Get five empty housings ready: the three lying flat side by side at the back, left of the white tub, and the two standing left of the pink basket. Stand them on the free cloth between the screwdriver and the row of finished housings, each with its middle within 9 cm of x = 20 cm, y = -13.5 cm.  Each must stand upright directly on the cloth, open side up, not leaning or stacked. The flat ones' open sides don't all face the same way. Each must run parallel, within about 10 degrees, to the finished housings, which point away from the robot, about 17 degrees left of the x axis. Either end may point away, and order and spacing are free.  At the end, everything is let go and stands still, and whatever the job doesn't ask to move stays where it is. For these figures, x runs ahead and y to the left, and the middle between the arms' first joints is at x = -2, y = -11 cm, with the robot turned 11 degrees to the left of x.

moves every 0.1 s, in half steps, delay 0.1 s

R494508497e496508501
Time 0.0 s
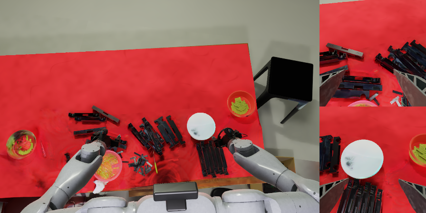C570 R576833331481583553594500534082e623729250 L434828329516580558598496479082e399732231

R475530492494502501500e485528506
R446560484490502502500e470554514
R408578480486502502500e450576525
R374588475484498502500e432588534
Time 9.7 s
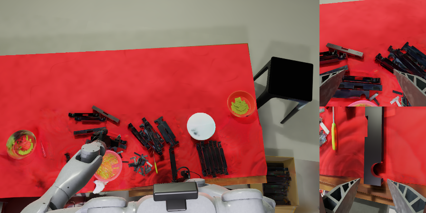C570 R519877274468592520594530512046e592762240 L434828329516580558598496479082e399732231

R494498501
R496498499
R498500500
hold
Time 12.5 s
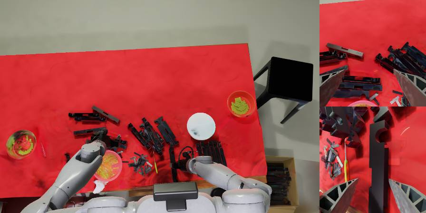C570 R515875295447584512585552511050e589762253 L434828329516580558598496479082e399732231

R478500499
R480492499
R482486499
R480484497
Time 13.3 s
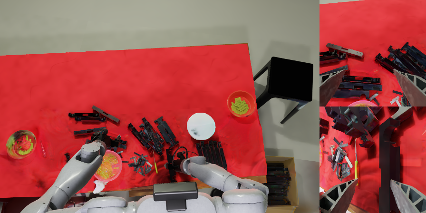C570 R507872294447584512585552512050e586763253 L434828329516580558598496479082e399732231

R474492498
R480492499
R484490498
R492486499
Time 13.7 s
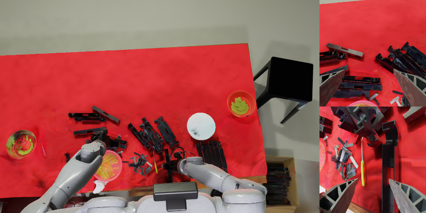C570 R504871294447584512585552512050e586764252 L434828329516580558598496479082e399732231

R496480499
R504476503503502492500
R510474502507504483500
R506468501509504481500
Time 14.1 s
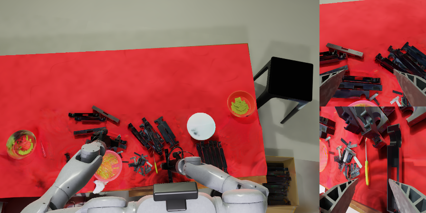C570 R503866294452587514588546512050e587764251 L434828329516580558598496479082e399732231

R506468499509502481500
R510470502509502483500
R512470502509502483500
R512478502506502487500
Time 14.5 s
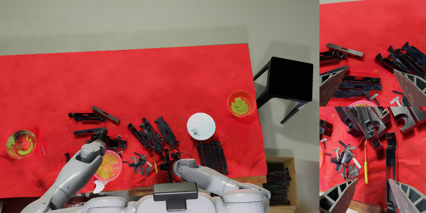C570 R505860294465591520593533513050e588763249 L434828329516580558598496479082e399732231

R504488501503502494500
R504498501
R504500503
R504500503
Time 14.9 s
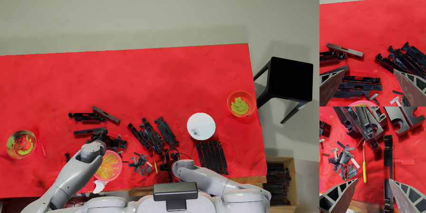C570 R505859294467592522594531512050e588763250 L434828329516580558598496479082e399732231

R504500503
R504500503
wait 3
R504506515505492497500e498500512
R511518548514476488500e489498543
R525530589524460475500e480494576
R536528623529454468500e473488595
R545518630528458466500e474482593
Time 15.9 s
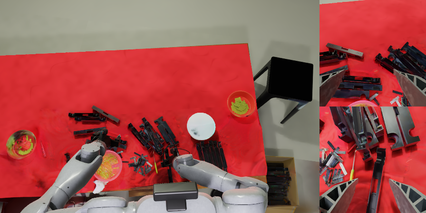C570 R511865308475593527591513538050e586762258 L434828329516580558598496479082e399732231

R535506601520470475500e482484566
R513500549510486489500e489492531
R498500510
R494500497
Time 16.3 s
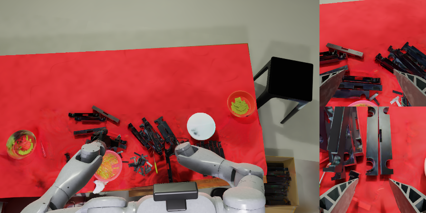C570 R516865321482593533587499550050e584760268 L434828329516580558598496479082e399732231

R494500499
R494500499
R494500499
hold
hold
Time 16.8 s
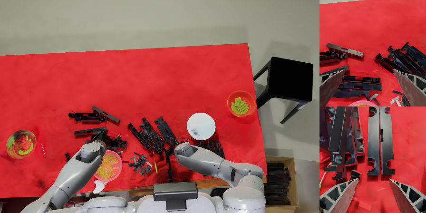C570 R515865321482593533586499550050e583760268 L434828329516580558598496479082e399732231

hold
hold
R503510492494500497488
R506520487489500494488
R503516490491500495493
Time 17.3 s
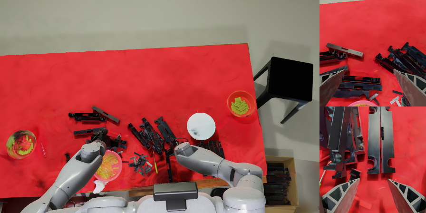C570 R516867319484594529586500550039e582760268 L434828329516580558598496479082e399732231

R503518492492500497500
R503524490491500495500
R506528487489500494500
R500520490492500497500
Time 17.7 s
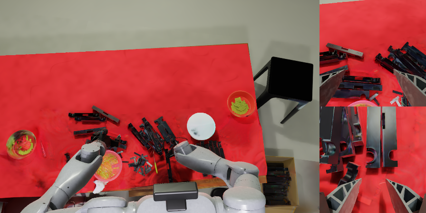C570 R517872317487596523586500551039e579761269 L434828329516580558598496479082e399732231

R503522494
R500528498
R500522500498500498500
R498516502
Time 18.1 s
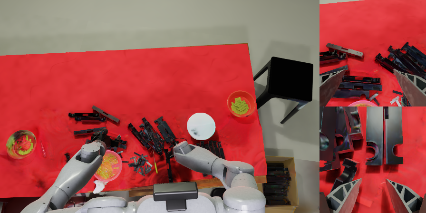C570 R518877316488597521586500551039e575762270 L434828329516580558598496479082e399732231

R495516503
R495512509
R490506515
R487500520
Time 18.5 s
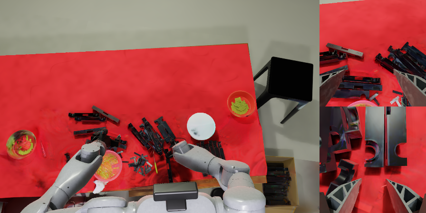C570 R516879318488597521586500551039e571762271 L434828329516580558598496479082e399732231

R487500520
R488498523
R487498520
R489498517
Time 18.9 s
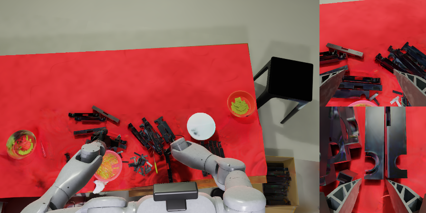C570 R514879322488597521586500550039e567762273 L434828329516580558598496479082e399732231

R492500513
R497500508500500500462
R497500504500500500462
R500500500500500500473
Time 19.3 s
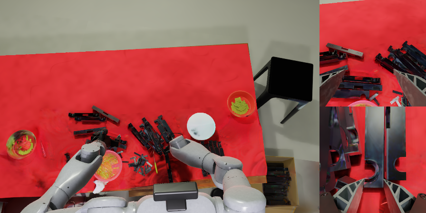C570 R513879323488597521586500551029e565762274 L434828329516580558598496479082e399732231

R500500500500500500473
R500500500500500500473
R503488496
R503476494
R507478495
